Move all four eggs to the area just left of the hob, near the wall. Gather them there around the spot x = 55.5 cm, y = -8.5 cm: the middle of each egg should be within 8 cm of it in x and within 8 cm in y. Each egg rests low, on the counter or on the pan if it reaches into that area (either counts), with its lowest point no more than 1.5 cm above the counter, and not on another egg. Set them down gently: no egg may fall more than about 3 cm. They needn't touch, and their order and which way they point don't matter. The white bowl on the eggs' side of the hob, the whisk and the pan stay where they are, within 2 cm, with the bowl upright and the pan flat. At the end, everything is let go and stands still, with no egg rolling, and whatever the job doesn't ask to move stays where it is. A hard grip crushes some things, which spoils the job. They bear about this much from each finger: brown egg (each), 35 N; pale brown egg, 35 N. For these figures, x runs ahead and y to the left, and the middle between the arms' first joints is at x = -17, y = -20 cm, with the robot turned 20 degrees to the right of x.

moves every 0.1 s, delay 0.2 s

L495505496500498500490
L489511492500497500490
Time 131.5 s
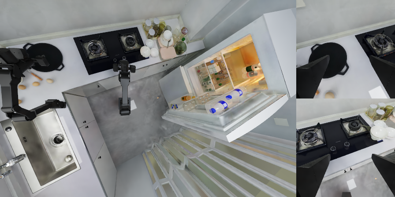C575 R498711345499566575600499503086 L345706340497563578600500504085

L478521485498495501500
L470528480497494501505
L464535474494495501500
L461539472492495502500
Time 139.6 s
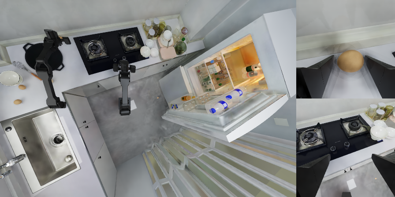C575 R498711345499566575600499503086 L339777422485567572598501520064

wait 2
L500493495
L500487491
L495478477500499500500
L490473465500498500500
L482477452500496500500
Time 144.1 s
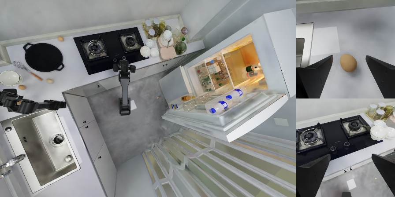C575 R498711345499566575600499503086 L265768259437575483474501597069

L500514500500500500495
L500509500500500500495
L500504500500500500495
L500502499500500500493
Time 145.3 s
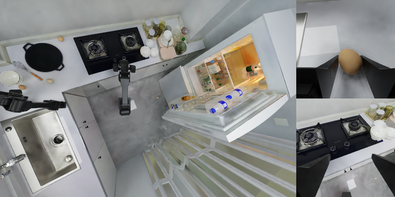C575 R498711345499566575600499503086 L265776259437575483474501597043

L500500500500500500495
L500500500500500500495
L500500500500500500506
L500492501
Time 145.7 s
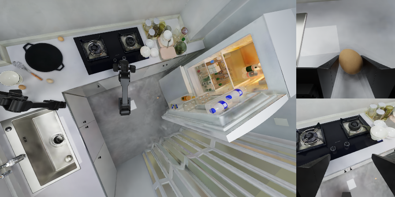C575 R498711345499566575600499503086 L265776259437575483475501597042

L501483503
L505470514500505500500
L508462524500510500500
L514464540500516500500
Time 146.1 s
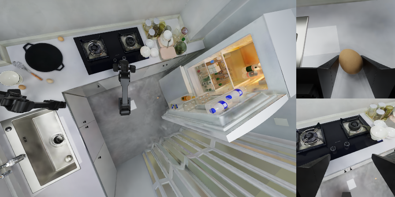C575 R498711345499566575600499503086 L265772260437575483476501597042

L518469550500520500500
L521477557500524499500
L521481558500525499500
L523486560500526499500
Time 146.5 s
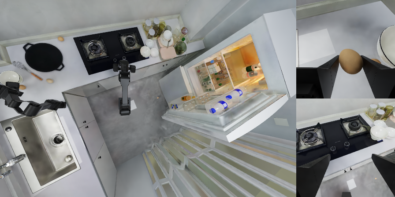C575 R498711345499566575600499503086 L271758277435576498499501600042

L523489560500526499500
L523492561500526499500
L523492561500526499500
L523493561500525500500
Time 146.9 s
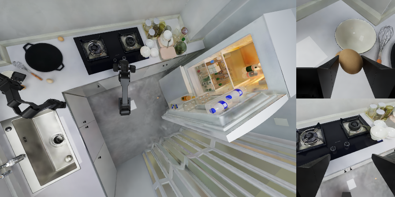C575 R498711345499566575600499503086 L280753301440577522534501594042

L523494561500524500500
L523495561500523500500
L524495561500524499500
L524497561500523500500
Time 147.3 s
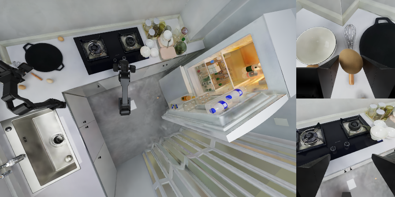C575 R498711345499566575600499503086 L289751325451577540564501577042

L524498561500522500500
L524499561500520500500
L523499561501520500500
L523501560501519500500
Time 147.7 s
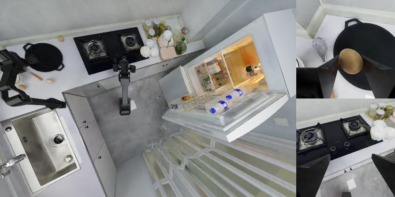C575 R498711345499566575600499503086 L298750349467578553585500553042

L523502560501518501500
L523504560501516501500
L522507560501515501500
L521513559501513500500
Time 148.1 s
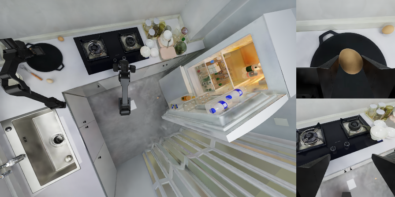C575 R498711345499566575600499503086 L307752373482577561596500530042

L520517557501512500500
L516524552501509500500
L513528547501507500500
L509531537500505500500
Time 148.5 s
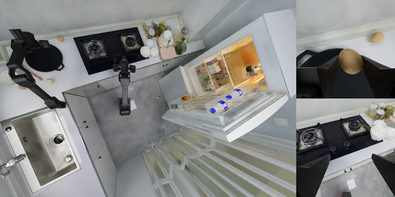C575 R498711345499566575600499503086 L314759396493577564599500512042

L506531529500503500500
L503526520
L502523514
L500515509
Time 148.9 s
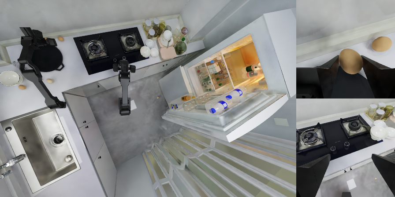C575 R498711345499566575600499503086 L318771410497576564600499506042

L501510506
L500505502
L500501501
hold
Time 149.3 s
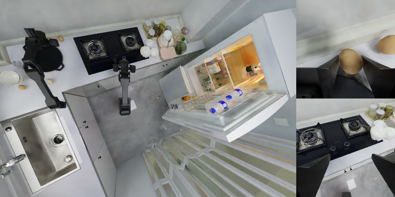C575 R498711345499566575600499503086 L318777413497576565600499505042

hold
L500502499
hold
L500502500
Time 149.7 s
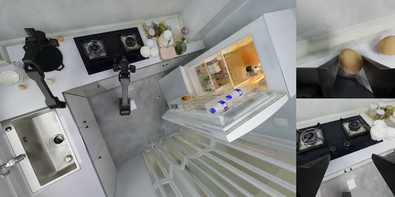C575 R498711345499566575600499503086 L318777413497576565600499505042

hold
L500500500500501500517
L500499499500501500517
L500499500499500500511
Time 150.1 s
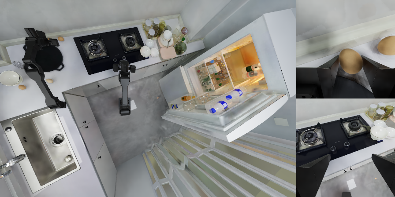C575 R498711345499566575600499503086 L318777413497576565600499505045

L500498501
L499497501
hold
hold
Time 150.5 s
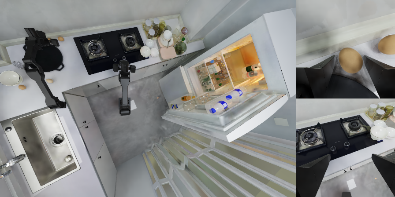C575 R498711345499566575600499503086 L318777413497577564600499505059

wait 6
L501493496
L499486492
L496477479501499500500
L493471467500498500500
L488473454500497500500
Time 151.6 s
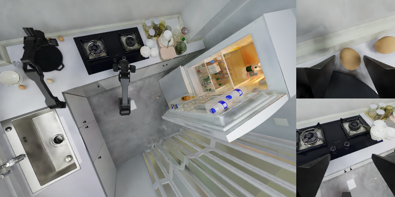C575 R498711345499566575600499503086 L318773410497577564600499506059

L484477446500496500500
L480487442499495500508
L480491440498495500508
L479495440498495501506
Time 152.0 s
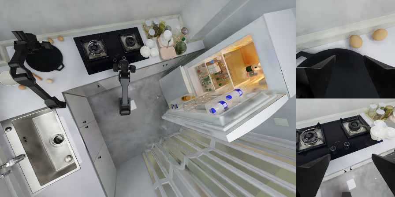C575 R498711345499566575600499503086 L312762392493577564599499511060

L478497440498495501500
L478498440497494500500
L478498440497494499500
L478498439497493499500
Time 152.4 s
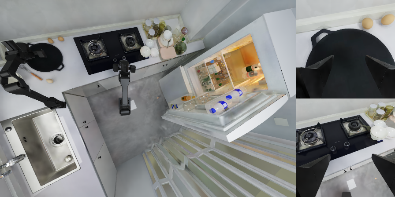C575 R498711345499566575600499503086 L304759368488578561598500519067

L478498440498492499500
L479497440498491500500
L478497440498490500500
L478497439498488499500
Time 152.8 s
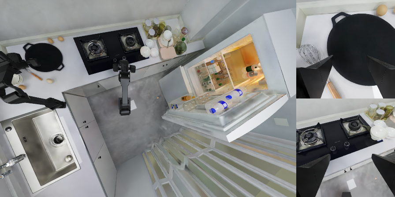C575 R498711345499566575600499503086 L295757344483580557596500529067

L478497440498487498500
L478497440498486499500
L478498440498485499500
L479501440499483499500
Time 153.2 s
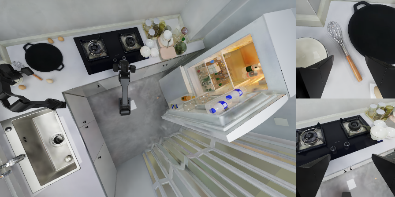C575 R498711345499566575600499503086 L286755319474582551589500545067

L478504441500481499500
L482511451500483499500
L486516461500486499500
L492517478500493500500
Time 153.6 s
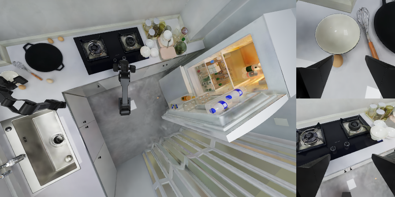C575 R498711345499566575600499503086 L278755296464583543576499566067

L496515490500497500500
L499509498
L500503499
hold
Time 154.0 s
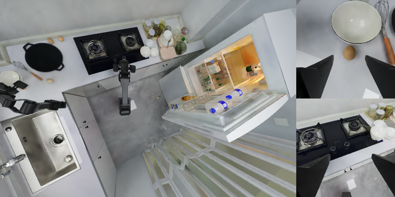C575 R498711345499566575600499503086 L275761288460583539569499572067

hold
L499507503
L497513506
L495522509500499500500
L493527510499498500500
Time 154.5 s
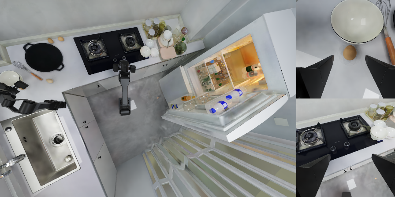C575 R498711345499566575600499503086 L275763288460583539569499572067

L493526509
L494520508500501500500
L496514506500501500495
L498510504500501500495
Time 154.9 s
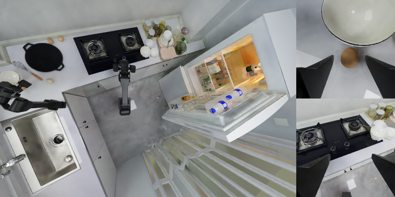C575 R498711345499566575600499503086 L272772292460583538568500573067

L499504502500500500493
L500501500500500500493
L500500500500500500493
L500500500500500500493
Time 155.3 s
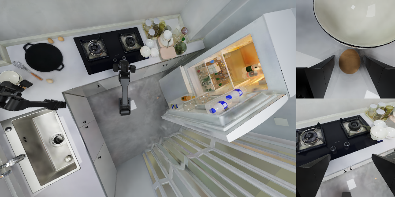C575 R498711345499566575600499503086 L272776293460583538569500572056

L500500500500500500493
L500500500500500500493
L500500500500500500493
L500500500500500500495
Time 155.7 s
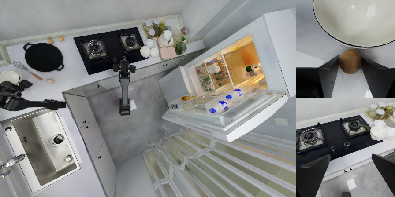C575 R498711345499566575600499503086 L272776293460583538569500572041

L503494495500499500495
L507489489500498500493
L511475484500497500495
L512463483500496500495
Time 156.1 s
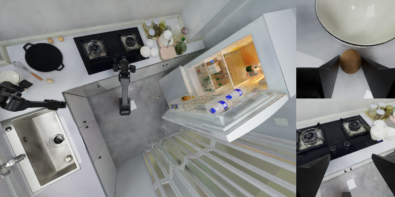C575 R498711345499566575600499503086 L272774292460583538568500573040

L516463505500503500506
L519469527500510500500
L526478547500517500500
L530483554500519500500
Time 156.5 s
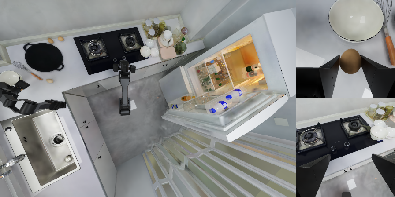C575 R498711345499566575600499503086 L278762291460584538569500572039

L533488559500520500500
L533490559501519500500
L533492558500517500500
L533493558500516500500
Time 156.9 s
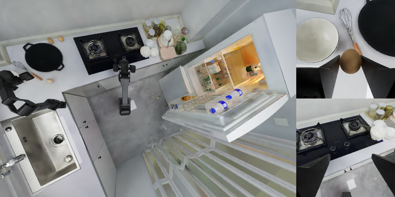C575 R498711345499566575600499503086 L290755312472584547586500552039

L532494559500514500500
L532496559500512500500
L533498559500510500500
L533499558500510500500
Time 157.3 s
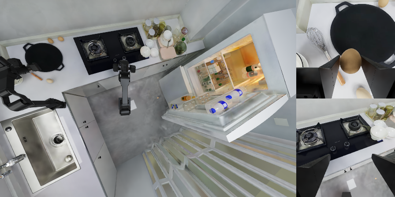C575 R498711345499566575600499503086 L302753336483584552595500532039

L533500559501509500500
L532501559501508501500
L532504558500506500500
L532504558500505500500
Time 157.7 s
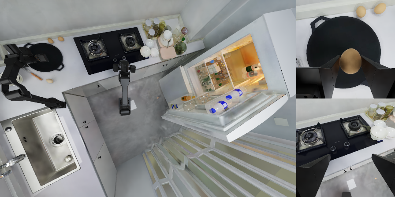C575 R498711345499566575600499503086 L315754360490584554598500519039

L531508558501505500500
L530511558501505500500
L527517555500504500500
L525521553500504500500
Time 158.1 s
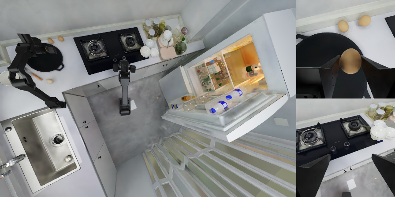C575 R498711345499566575600499503086 L328757383494584555599500511039

L518526543500503500500
L513527535
L507525524500501500500
L504522518
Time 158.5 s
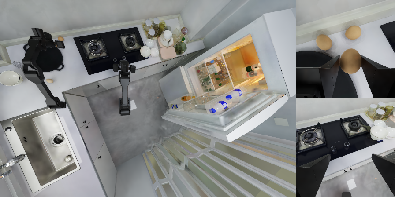C575 R498711345499566575600499503086 L337768402497584554600500506039

L501517510
L501512507
L500505503
hold
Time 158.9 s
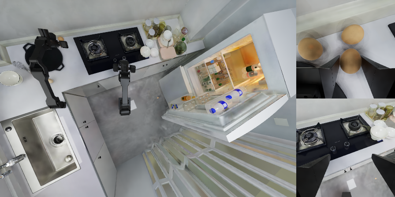C575 R498711345499566575600499503086 L338776408497584554600500505039

hold
hold
L501500499500501500519
L500499499500500500519
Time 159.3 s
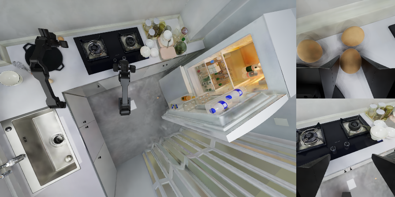C575 R498711345499566575600499503086 L338776409497584555600500505039

L500499500500500500511
L500498501
hold
hold
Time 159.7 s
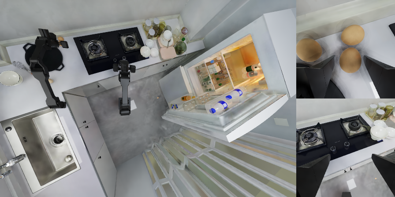C575 R498711345499566575600499503086 L338777409497584554600500505057

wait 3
L500492496
L500485492
L498473479500499500500
L496468467
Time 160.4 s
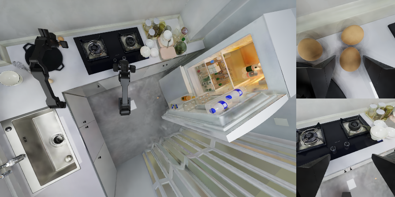C575 R498711345499566575600499503086 L338775408497584554600500505056

L492472452499493499500
L490479443498489498500
L488490437496484498511
L488497436495481498511
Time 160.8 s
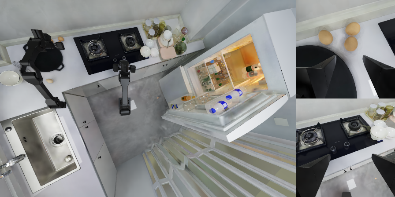C575 R498711345499566575600499503086 L337763393495584554599500510056

L487499435496477498506
L487500435496475498500
L487500435496475498500
L486500435497475499500
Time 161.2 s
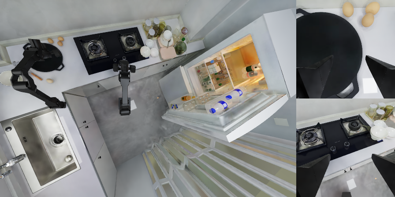C575 R498711345499566575600499503086 L332760368483587545593499538068

L487500435498475500500
L486500435499476501500
L487499436500479502500
L487500436500481501500
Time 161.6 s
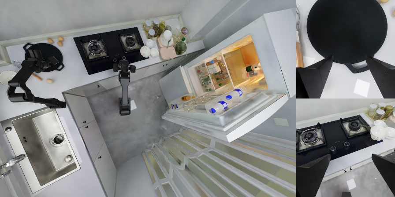C575 R498711345499566575600499503086 L327759342469589534574500567068

L489502444500486501500
L491505452500489501500
L494506469500494501500
L496507482500497500500
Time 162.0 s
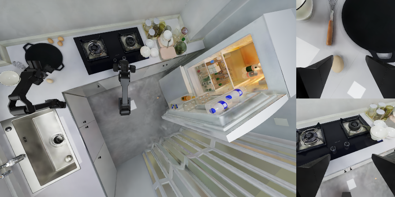C575 R498711345499566575600499503086 L323759318460588525556501583068

L499504493
L500501498
hold
hold
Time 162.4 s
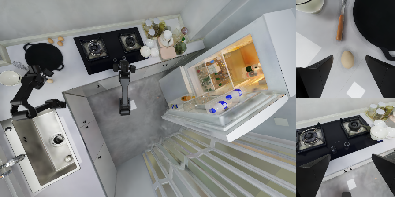C575 R498711345499566575600499503086 L322761312458588524552501585068

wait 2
L500507500
L500514499
L500524499
L500529499
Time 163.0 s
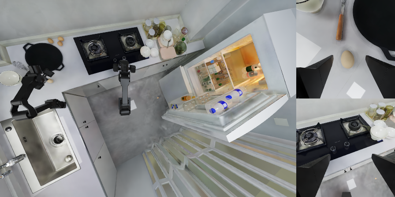C575 R498711345499566575600499503086 L322762312458588524552501585068

L499527500
L499522500
L500515500499500500495
L500510500499500500495
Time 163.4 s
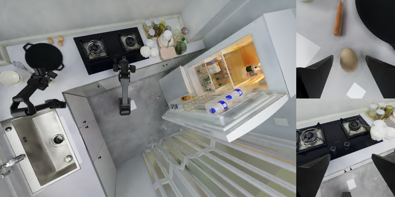C575 R498711345499566575600499503086 L322772311458588524552501585068

L500504500500500500493
L500502499500500500493
L500500500500500500495
L500500500500500500493
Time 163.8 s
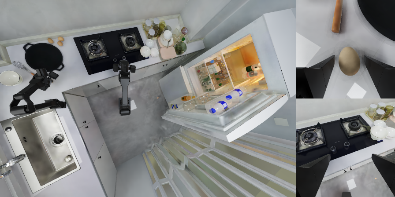C575 R498711345499566575600499503086 L322776311459588524552502585056

L500500500500500500493
L500500500500500500493
L500500500500500500493
L500500500500500500493
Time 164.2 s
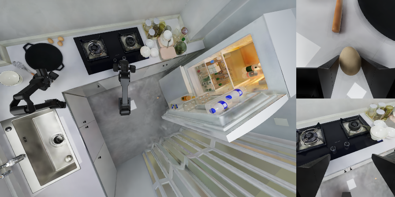C575 R498711345499566575600499503086 L322776311459588523552502585043

L500500500500500500493
L500500500500500500495
L500491501500500500495
L500482502500500500506
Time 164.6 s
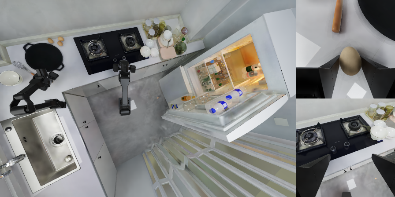C575 R498711345499566575600499503086 L322776311459588523552502585039

L505468513500503500500
L508458524500505500500
L515463543500510500500
L519475555500514499500
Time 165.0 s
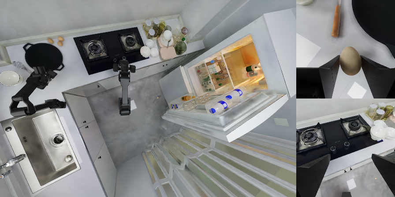C575 R498711345499566575600499503086 L323767315459588524554502584039

L522488562499517499500
L523495563499518499500
L523499563499519499500
L523499564499520499500
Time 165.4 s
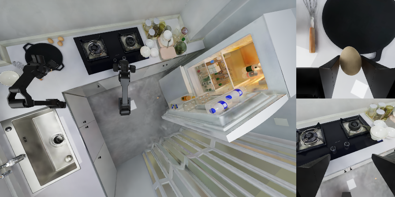C575 R498711345499566575600499503086 L330759336466589531570502572039

L523498564500521500500
L523498564500520500500
L522499564500519500500
L522499564501518500500
